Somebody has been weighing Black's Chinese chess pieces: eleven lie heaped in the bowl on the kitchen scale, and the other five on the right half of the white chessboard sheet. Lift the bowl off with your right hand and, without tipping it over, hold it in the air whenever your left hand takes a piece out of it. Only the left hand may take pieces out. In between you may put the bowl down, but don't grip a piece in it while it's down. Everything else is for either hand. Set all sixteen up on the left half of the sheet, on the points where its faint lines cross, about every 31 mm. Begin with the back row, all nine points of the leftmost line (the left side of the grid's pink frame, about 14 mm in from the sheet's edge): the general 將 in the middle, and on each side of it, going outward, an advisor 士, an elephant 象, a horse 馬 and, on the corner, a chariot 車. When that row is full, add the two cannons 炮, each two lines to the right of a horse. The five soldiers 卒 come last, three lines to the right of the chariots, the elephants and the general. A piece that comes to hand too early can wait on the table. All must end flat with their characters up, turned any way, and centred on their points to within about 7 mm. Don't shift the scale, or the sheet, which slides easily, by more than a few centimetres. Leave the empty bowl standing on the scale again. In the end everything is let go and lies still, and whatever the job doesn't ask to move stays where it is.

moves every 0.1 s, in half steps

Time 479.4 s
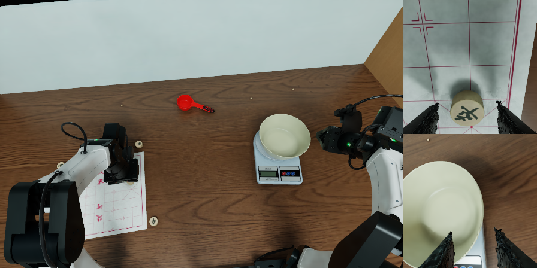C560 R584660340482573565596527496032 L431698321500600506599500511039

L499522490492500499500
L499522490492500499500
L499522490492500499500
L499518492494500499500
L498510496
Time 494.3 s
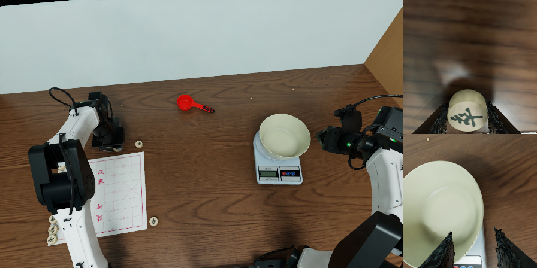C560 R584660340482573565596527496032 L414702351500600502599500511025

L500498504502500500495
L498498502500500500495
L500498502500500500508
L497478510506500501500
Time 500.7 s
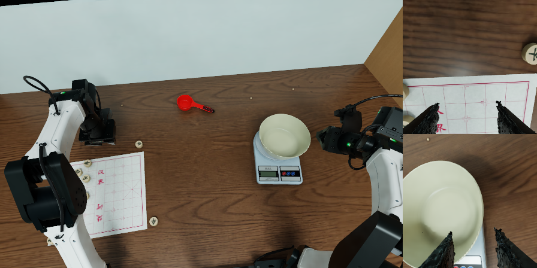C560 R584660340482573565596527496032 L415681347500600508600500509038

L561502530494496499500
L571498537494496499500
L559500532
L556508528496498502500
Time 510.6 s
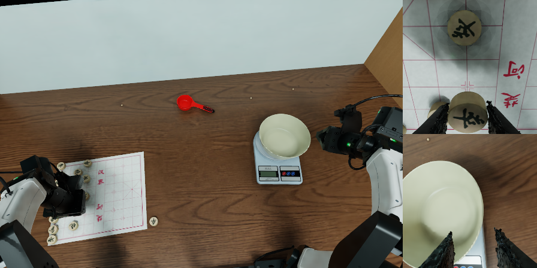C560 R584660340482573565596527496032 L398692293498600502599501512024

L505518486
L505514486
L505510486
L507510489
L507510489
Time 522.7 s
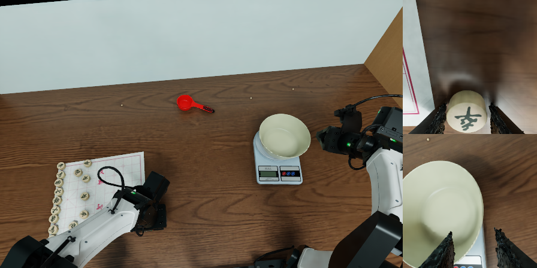C560 R584660340482573565596527496032 L455701285499600502599500511027

L500498502500500500495
L500498502500500500495
L500498502500500500495
L500498502502500500495
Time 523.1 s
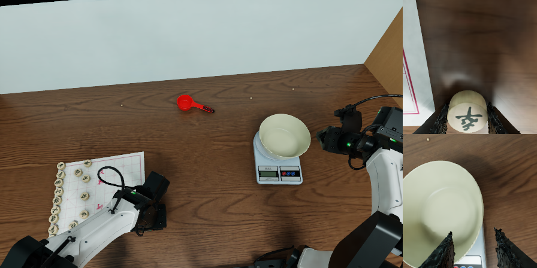C560 R584660340482573565596527496032 L455701285499600502599500511024

L500498502502500500495
L501480508511500495508
L505462513521500490500
L506444517529500487500
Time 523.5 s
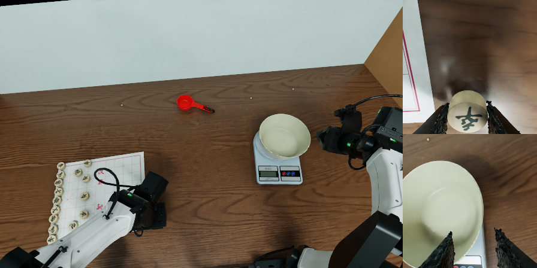C560 R584660340482573565596527496032 L456698287503600509599496511024

L507442515532500485500
L486444503519498492500
L467448493506498499500
L443466486498500502500
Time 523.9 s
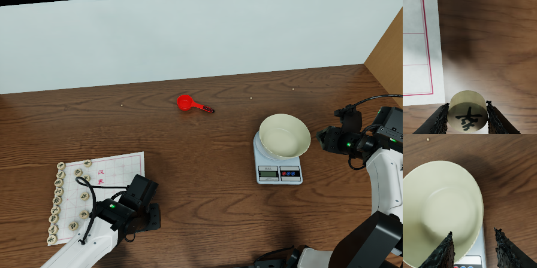C560 R584660340482573565596527496032 L454690286507598518599491512024

L432474497500504500500
L430480499500508500500
L429486491498512500500
L427492487496514500500
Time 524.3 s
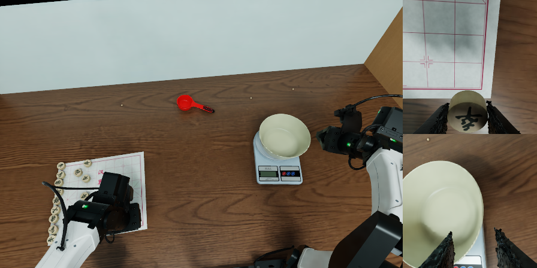C560 R584660340482573565596527496032 L439687285503599515598494518024

L425494482494514499500
L426494480494516501500
L425494482494518501500
L425492486496518502500
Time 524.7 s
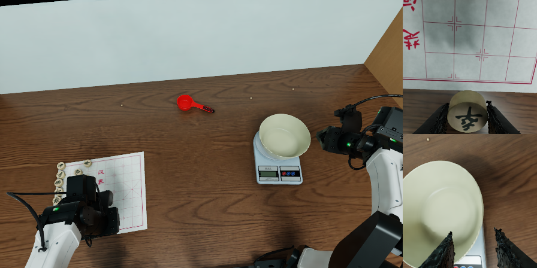C560 R584660340482573565596527496032 L425688280501600509598497519024

L423492490496518500500
L420488494498518502500
L420488494498518502500
L426492495496518502500
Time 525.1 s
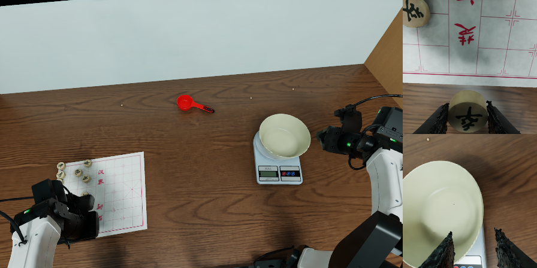C560 R584660340482573565596527496032 L411688277501600505598498518024

L432496495498516502500
L442498496498514504500
L450496499500512504500
L461494506502512504500
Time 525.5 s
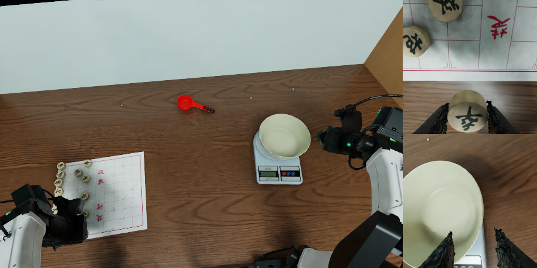C560 R584660340482573565596527496032 L404689275502600501599497515024

L473500509504510504500
L481508510504506504500
L485512509504504504500
L490516501
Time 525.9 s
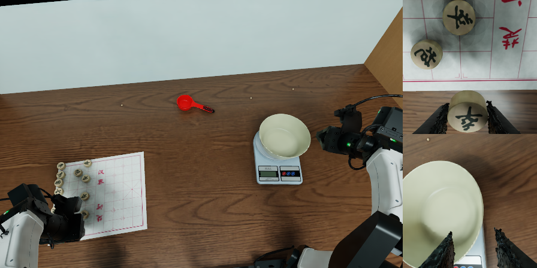C560 R584660340482573565596527496032 L402690277500600503599499513024

L496518496
L499522490
L499524490
L501518492
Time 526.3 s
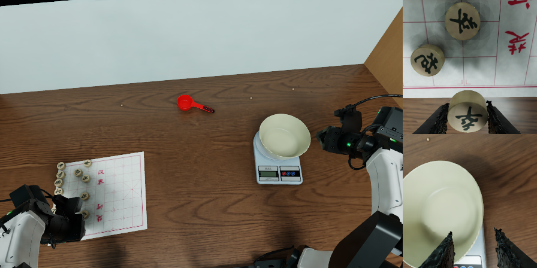C560 R584660340482573565596527496032 L401693277499600504599500512024

L501512490
L501508492
L501508492
L501506494
L501506494
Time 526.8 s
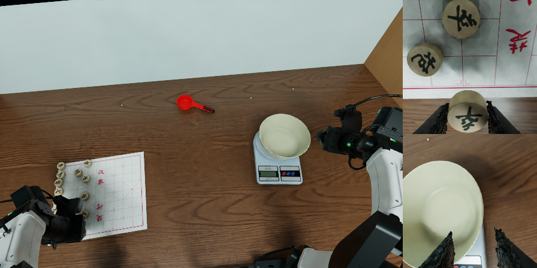C560 R584660340482573565596527496032 L401693277500600503599500512024

L501506494
L500504496
hold
hold
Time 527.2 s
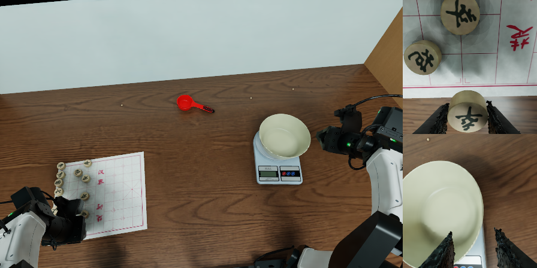C560 R584660340482573565596527496032 L401694276500600503599499512024

hold
L496510498496500498500
L494518497494500495500
L494520497494500495500
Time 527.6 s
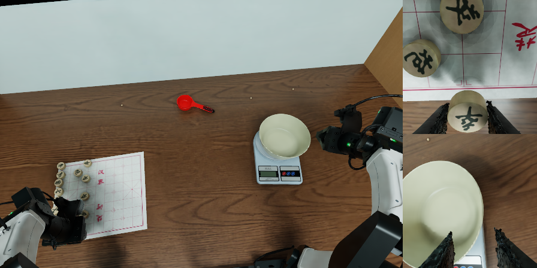C560 R584660340482573565596527496032 L401696276502600501599498512024

L496512500
L496510500498500498500
L498514500496500496500
L498514500
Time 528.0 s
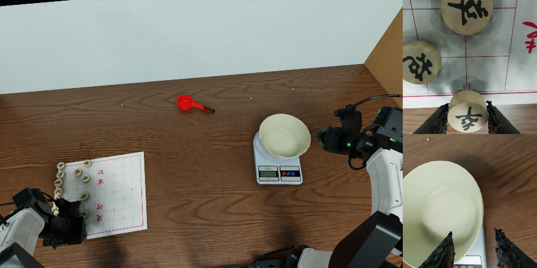C560 R584660340482573565596527496032 L400699275504600498599496512024

L500512502
L498510504498500498500
L500506500
hold
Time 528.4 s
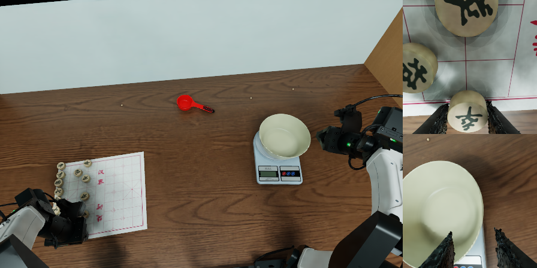C560 R584660340482573565596527496032 L400700275505600497599495512024

L498498504
L498498504
L498498504
L498498504
L498498504
L498498504
L498498504
L498498504
L498498504
L498498504
L498498504
L498498504500500502514
L498498504500500502512
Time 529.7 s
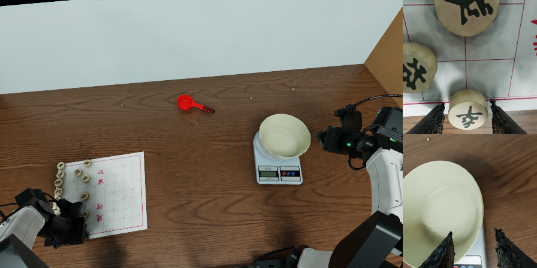C560 R584660340482573565596527496032 L400700275506600497599495512033

L498498504500500500506
L500498504
hold
hold
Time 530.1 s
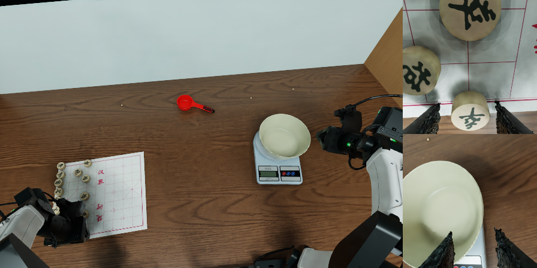C560 R584660340482573565596527496032 L400700276505600497599495512036

L498480504509500507500
L491462507517500516500
L489446513526500523500
L491444509526500523500
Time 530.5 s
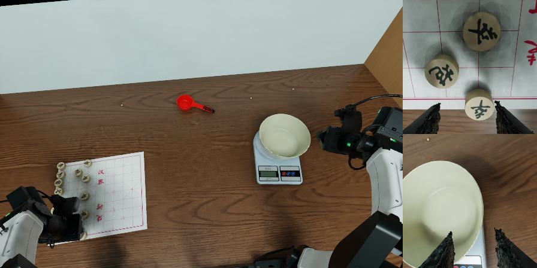C560 R584660340482573565596527496032 L397693279495600508599504512036

L499442506517500512500
L504442504508500503500
L486434537506500499500
L466420575512498501500
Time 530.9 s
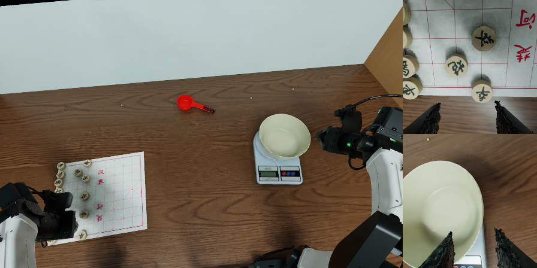C560 R584660340482573565596527496032 L395683282491599512599507512036

L462422595512496497500
L470428596511496491500
L472430598513496489500
L472428600513496489500
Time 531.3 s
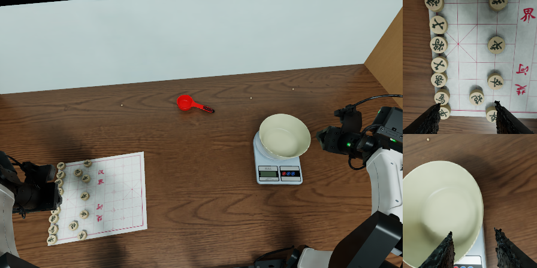C560 R584660340482573565596527496032 L386670298492598517599506514036

L474424596513496489500
L476422594513496489500
L487412565511498493500
L500404538509498493500
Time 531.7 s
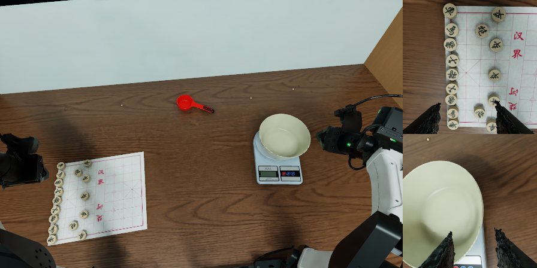C560 R584660340482573565596527496032 L381655310494598520599502515036

L508434517507498495500
L507468515506500497500
L511498507503500494500
L512504505501500494500
